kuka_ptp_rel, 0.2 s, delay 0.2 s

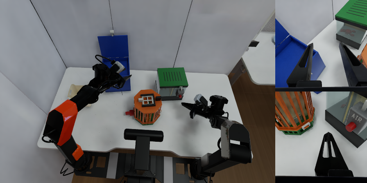R joints -8 91 -34 -17 59 -34, 310 -226 128, 51 79 -34, 84 -55 -3, 0. L joints -27 97 -77 -2 -14 17, 400 92 268, 71 -62 -32, -69 -70 -19, 45. Camera -150 5 933, 55 3 -84, 6 -100 0

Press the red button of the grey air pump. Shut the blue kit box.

R: PTP_REL {A1 4.42, A2 -2.29, A3 5.50, A4 -8.58, A5 -11.70, A6 8.19}
L: PTP_REL {A1 0.23, A2 1.97, A3 0.85, A4 -8.19, A5 6.39, A6 -2.02}
L: GRIP(46.2)
